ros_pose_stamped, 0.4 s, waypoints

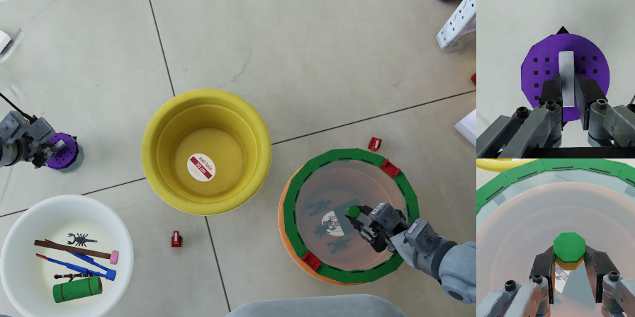R 279 -201 187, 49 48 -73, 70 -71 0, 26. L 487 460 82, 24 -27 -93, -76 -65 0, 12. Camera 112 53 1433, 23 -1 -97, -6 -100 0
right_pose: {position: {x: 0.2786, y: -0.2010, z: 0.1868}, orientation: {x: -0.859, y: -0.354, z: -0.341, w: 0.142}}
right_gripper: {position: 0.0260}
left_pose: {position: {x: 0.4873, y: 0.4597, z: 0.0822}, orientation: {x: 0.894, y: -0.409, z: 0.169, w: 0.076}}
left_gripper: {position: 0.0118}

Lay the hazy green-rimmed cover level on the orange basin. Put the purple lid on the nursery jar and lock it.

right_pose: {position: {x: 0.2839, y: -0.1963, z: 0.1668}, orientation: {x: -0.859, y: -0.354, z: -0.342, w: 0.141}}
right_gripper: {position: 0.0002}
left_pose: {position: {x: 0.4872, y: 0.4591, z: 0.0819}, orientation: {x: 0.894, y: -0.408, z: 0.169, w: 0.075}}
left_gripper: {position: 0.0000}
